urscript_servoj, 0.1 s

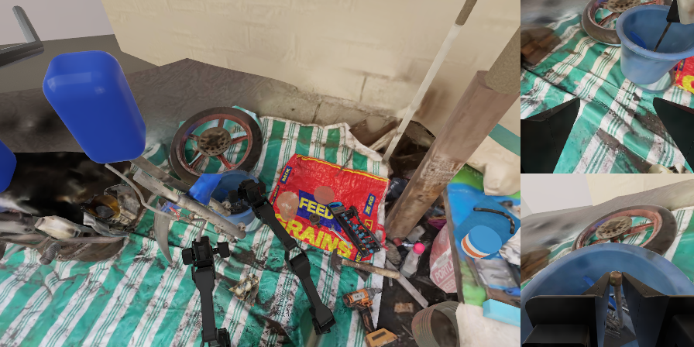R joints 22 138 134 -17 3 12, 641 29 250, 88 29 -37, 25 -96 -16, 11. L joints 0 70 74 -45 0 0, 352 220 272, 76 1 -65, 1 -100 0, 86. Camera -207 93 1518, 58 -11 -81, -18 -98 0
servoj([0.3895, 2.4011, 2.3339, -0.3054, 0.0610, 0.2029]) # right
rq_move(223) # right
servoj([0.0006, 1.2207, 1.2898, -0.7792, -0.0066, -0.0076]) # left
rq_move(0) # left

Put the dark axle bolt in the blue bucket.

servoj([0.4048, 2.4415, 2.3466, -0.2744, 0.0378, 0.0232]) # right
rq_move(255) # right
